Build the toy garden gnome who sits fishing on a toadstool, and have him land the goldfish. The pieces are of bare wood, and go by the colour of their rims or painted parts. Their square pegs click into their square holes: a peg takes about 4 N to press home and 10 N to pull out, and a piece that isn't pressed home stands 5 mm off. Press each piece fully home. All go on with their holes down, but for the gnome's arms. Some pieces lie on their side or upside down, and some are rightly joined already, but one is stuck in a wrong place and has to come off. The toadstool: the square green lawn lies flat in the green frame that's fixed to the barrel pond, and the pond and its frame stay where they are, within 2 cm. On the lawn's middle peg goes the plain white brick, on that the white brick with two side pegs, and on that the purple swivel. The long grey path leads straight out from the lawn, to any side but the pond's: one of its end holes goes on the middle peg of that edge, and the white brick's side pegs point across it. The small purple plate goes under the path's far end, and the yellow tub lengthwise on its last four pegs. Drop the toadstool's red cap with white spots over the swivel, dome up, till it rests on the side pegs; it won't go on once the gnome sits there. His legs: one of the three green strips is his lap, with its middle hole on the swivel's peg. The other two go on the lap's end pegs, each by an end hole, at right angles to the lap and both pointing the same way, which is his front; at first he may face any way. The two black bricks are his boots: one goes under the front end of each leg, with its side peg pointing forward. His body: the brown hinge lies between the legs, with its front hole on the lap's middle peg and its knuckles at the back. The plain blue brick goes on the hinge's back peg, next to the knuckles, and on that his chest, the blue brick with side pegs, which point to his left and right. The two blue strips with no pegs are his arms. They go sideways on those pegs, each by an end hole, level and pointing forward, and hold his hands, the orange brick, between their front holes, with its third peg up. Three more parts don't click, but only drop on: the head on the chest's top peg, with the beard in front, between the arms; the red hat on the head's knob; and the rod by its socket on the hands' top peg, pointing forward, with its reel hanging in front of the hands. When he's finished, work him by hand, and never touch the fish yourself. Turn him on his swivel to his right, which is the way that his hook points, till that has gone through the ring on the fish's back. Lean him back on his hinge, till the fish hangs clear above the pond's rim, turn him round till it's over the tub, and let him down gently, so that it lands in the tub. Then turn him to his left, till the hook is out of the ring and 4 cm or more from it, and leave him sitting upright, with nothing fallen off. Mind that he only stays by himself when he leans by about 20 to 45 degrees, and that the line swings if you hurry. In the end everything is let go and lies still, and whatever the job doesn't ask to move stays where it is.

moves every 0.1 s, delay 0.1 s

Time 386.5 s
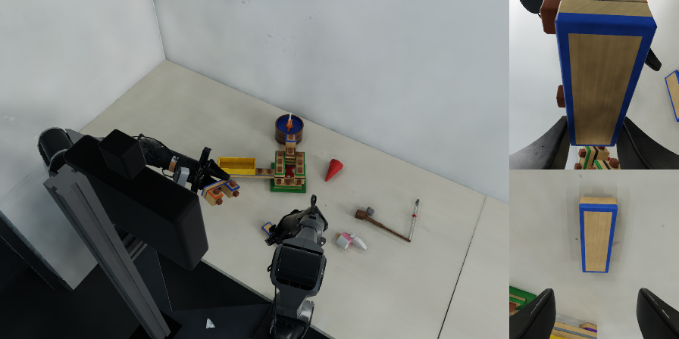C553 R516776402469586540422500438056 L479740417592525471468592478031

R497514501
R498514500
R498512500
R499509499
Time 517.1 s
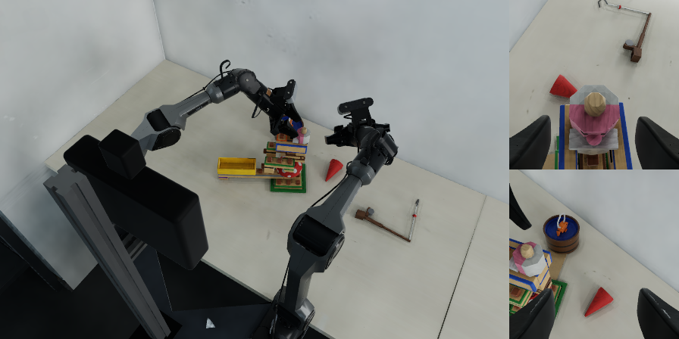C553 R562713443491561579598493516057 L530732464570570486480501402058

R509541517494511512500 L467472505499489499500
R508540516494510511500 L467474506499487499500
R507542515493511511500 L467474508500485498500
R507544515493511511500 L465475509501484497500
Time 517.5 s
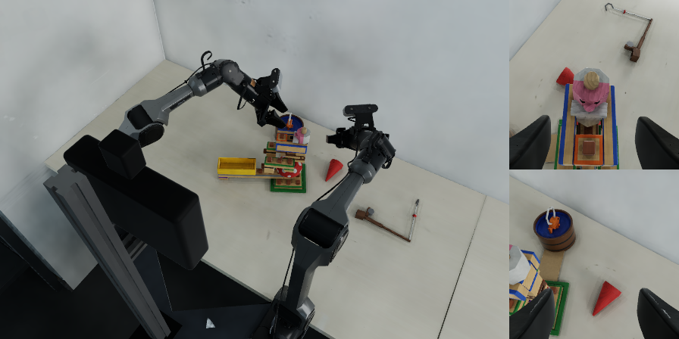C553 R565724447493564577600506505057 L519723465571570492489500401058

R506544514493511511500 L465477508501484497500
R506546514493511511500 L463479506501484496500
R505547513493511511500 L461481505500483496500
R504546512494510510500 L462483505500484496500
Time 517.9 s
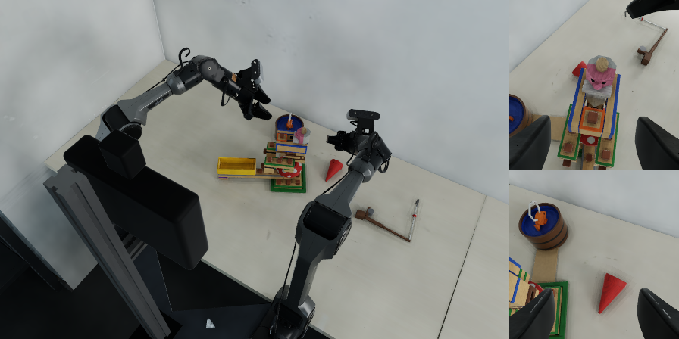C553 R567736452494567574598517491057 L508715466573568503504500400058

R503549511493511510500 L461485504501484496500
R503550510493511510500 L459488502501483495500
R502549510493511509500 L460489502501484495500
R501550509493511509500 L459492501501484494500
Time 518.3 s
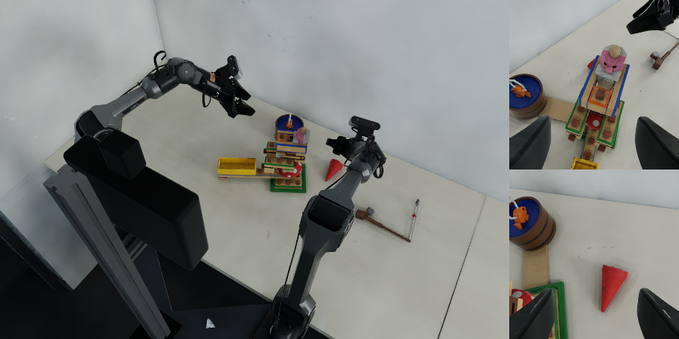C553 R568749455496571570594527478057 L494710465574565515521498402058

R500551508493511508500 L458494500501484494500
R500550507493511508500 L459496499501484494500
R499550508494510507500 L458498498502484493500
R499547508494509506500 L459501498502485493500
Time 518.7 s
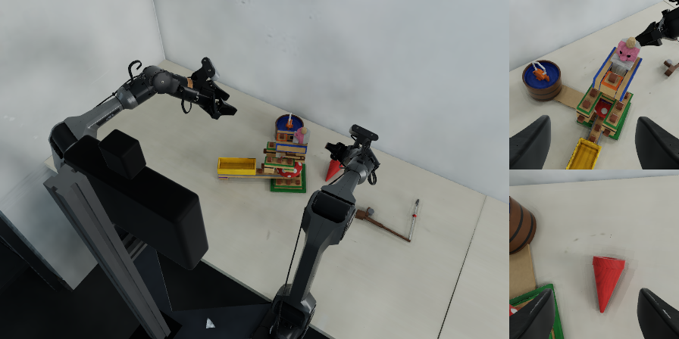C553 R569763458498575566587533464057 L481708463575561526536497407058

R498543507495507505500 L463502498502487493500
R497533505496505504500 L474501500502490495500
R497524504497503502500 L479502500502492495500
R497517505 L482502500502492495500
